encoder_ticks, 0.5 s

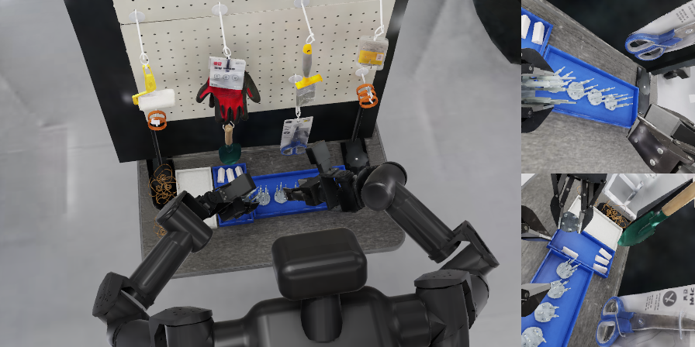R joints -28 -32 35 -104 -76 58 -23, 478 -52 195, 46 51 -72, 49 -83 -28, 50. L joints -29 36 -49 -96 10 32 -34, 493 65 136, 34 -63 -70, -93 -31 -18, 30. Camera -262 144 1761, 45 -6 -89, -14 -99 0
1733,1688,2448,859,1189,2712,1785,50,1715,2456,1485,961,2159,2411,1656,30

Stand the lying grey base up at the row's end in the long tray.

1701,1742,2424,888,1095,2774,1691,51,1786,2403,1572,981,2266,2400,1701,0
